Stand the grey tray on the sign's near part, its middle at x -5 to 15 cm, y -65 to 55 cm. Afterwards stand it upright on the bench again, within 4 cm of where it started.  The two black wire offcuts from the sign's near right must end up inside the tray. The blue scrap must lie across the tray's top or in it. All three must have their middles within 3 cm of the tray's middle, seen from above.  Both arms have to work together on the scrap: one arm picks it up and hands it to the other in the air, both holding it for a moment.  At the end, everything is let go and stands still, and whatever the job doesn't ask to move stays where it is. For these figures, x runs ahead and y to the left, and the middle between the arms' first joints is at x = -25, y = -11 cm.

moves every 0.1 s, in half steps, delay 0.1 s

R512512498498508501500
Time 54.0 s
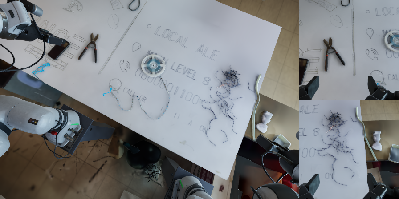C576 R617641244522589540587501450089e532589120 L402638357523588542588500452089e351590214

R526524493496518502500
R544540493495526503494
R548544493494532505494
R550548492494534505492
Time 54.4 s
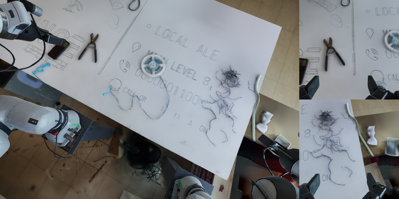C576 R622647243525591534578502438085e531584126 L402638357523588542588500452089e351590214

R550544492493532504500
R550544492494532505494
R550544492495532507500
R551542494497532506494
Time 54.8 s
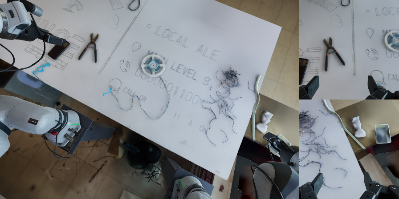C576 R632657240527593523560503420078e533575139 L402638357523588542588500452089e351590214

R550544492496532505500
R550544492497532506493
R551544494497532506500
R551542494497532508493
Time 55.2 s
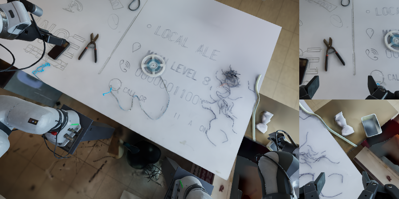C576 R642667238526595515539503408071e540567153 L402638357523588542588500452089e351590214

R550544492497532508500
R550544492499532507494
R551544494499532507500
R549546495499532507494
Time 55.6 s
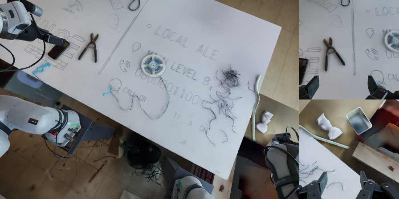C576 R652677235523597507515504401064e551563166 L402638357523588542588500452089e351590214

R551544494499532507500
R549544495501532506493
R548544493501532506500
R548546493502532508493
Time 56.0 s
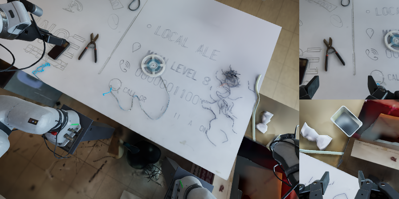C576 R662687233518598503490505401056e564562176 L402638357523588542588500452089e351590214

R551546494502532508500
R552544496504532507494
R549544495504532507500
R548546493505532509493
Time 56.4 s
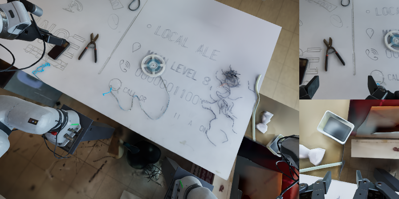C576 R671697232513599501465505406049e578564184 L402638357523588542588500452089e351590214

R551546494505532506500
R551546494505532506493
R545542495505530506500
R529524499505518504500
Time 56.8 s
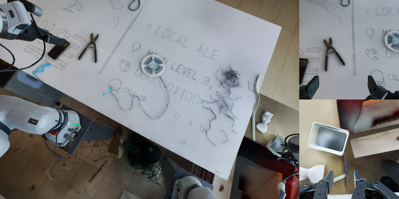C576 R681707230508600502443506418041e590569190 L402638357523588542588500452089e351590214

R525518500504514503500
R521520498504516503500
R527526495502516504500
R523522497501512502500
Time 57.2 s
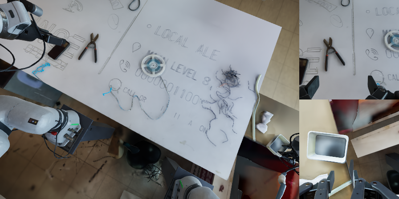C576 R686711229505600503433506426040e596572192 L402638357523588542588500452089e351590214

R513508502503508501500
R509506500503506501495
R512510498503506501495
R513512500503508501500
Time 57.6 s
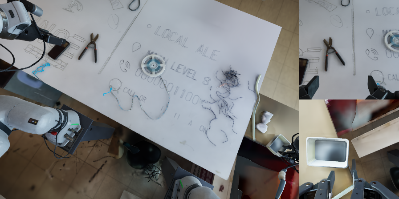C576 R688714229505600504428506430037e599574193 L402638357523588542588500452089e351590214

R512512501503508501500
R512510501500506500500
R512510501500506500500
R509506500
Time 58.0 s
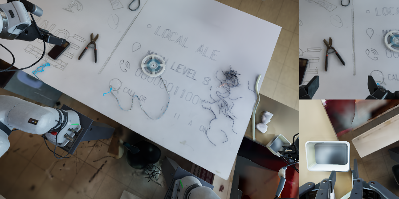C576 R691716228504600505425506434035e601576194 L402638357523588542588500452089e351590214

hold
hold
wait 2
R502514495504500498500
R503528489504498495500
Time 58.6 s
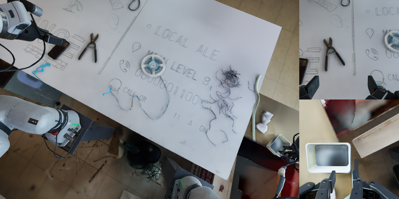C576 R691717228504600505424507435035e603577195 L402638357523588542588500452089e351590214

R506548481506496495500
R507556483506496495500
R509556486506498495500
R507554492504498495500
